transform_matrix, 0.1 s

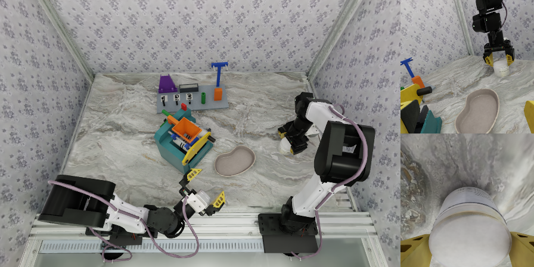R 304 -360 54, -1 0 -100, -93 -36 1, 61. L 99 -29 186, 71 -70 4, -67 -70 -24, 89. Camera -112 -3 855, 50 1 -86, 0 -100 -1
right matrix: 0.364 -0.931 -0.012 0.304 -0.931 -0.364 0.001 -0.360 -0.006 0.011 -1.000 0.054; gripper: 0.061
left matrix: -0.198 -0.671 0.715 0.099 -0.142 -0.702 -0.698 -0.029 0.970 -0.240 0.043 0.186; gripper: 0.089

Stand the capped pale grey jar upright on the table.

right matrix: 0.364 -0.931 -0.013 0.303 -0.931 -0.364 0.001 -0.360 -0.006 0.011 -1.000 0.054; gripper: 0.026
left matrix: -0.198 -0.671 0.715 0.099 -0.143 -0.702 -0.698 -0.029 0.970 -0.240 0.043 0.186; gripper: 0.090
